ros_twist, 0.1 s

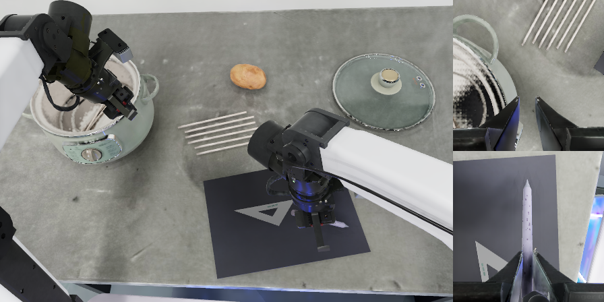R 219 -89 105, -2 -18 -98, -99 -13 4, 9. L 396 260 172, 24 -25 -94, -68 -73 2, 15. Camera -3 6 720, 49 9 -87, 7 -100 -7

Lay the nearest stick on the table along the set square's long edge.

right_twist: {linear: {x: 0.036, y: -0.011, z: 0.036}, angular: {x: 0.42, y: 0.08, z: -0.01}}
right_gripper: {position: 0.000}
left_twist: {linear: {x: 0.005, y: -0.107, z: -0.024}, angular: {x: -0.05, y: -0.02, z: -0.41}}
left_gripper: {position: 0.015}
